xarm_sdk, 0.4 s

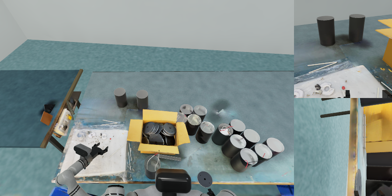R 96 -295 33, 93 24 -29, 28 9 96, 39. L 338 417 153, 77 -32 -56, -38 -92 0, 64. Camera -94 77 1181, 65 3 -76, 3 -100 -2
right.set_servo_cartesian([96.2, -295.1, 33.0, 107.1, 0.8, 104.7])
right.set_gripper_position(510)
left.set_servo_cartesian([338.1, 416.9, 153.1, -179.8, -55.9, -22.7])
left.set_gripper_position(850)

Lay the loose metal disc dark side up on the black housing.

right.set_servo_cartesian([104.7, -295.8, 9.0, 96.3, -0.1, 96.7])
right.set_gripper_position(523)
